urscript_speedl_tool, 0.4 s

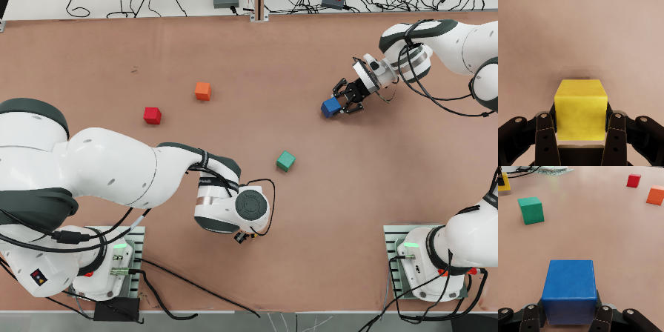R 286 1003 577, -78 53 -34, -41 -2 91, 50. L -15 992 130, 0 100 -1, 66 1 75, 49. Camera 1036, -3 94 33, 100 3 0

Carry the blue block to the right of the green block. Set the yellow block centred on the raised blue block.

speedl(in_tool([0.179, -0.006, -0.022, -0.30, 0.00, 0.21]), a=5) # right
rq_move(229) # right
speedl(in_tool([0.062, 0.077, -0.233, 0.00, 0.00, -0.30]), a=5) # left
rq_move(231) # left
